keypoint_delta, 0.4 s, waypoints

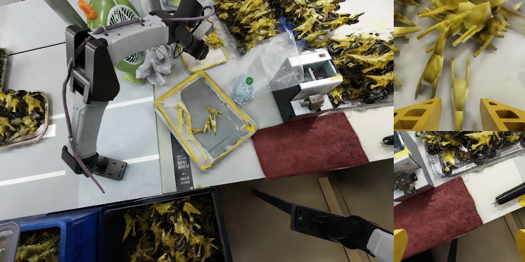R 479 237 93, 12 88 45, 97 -1 -23, 94. L -22 511 502, 34 83 44, 76 3 -65, 32. Camera 540, -7 96 26, 100 7 0

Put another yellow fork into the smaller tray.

R500500500495500501504499499 L512433456500498507486502503
